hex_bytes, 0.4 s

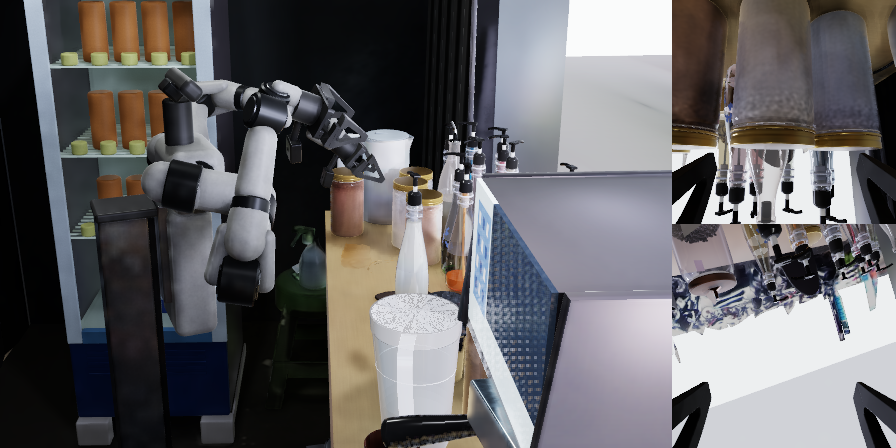R 36 348 1508, 85 38 36, -26 -30 92, 89. L 101 574 1947, 74 66 13, -17 0 98, 89. Camera 767, 0 34 94, 100 0 0

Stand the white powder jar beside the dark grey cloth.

80080080080080080002280478E8707EC7D77DD000
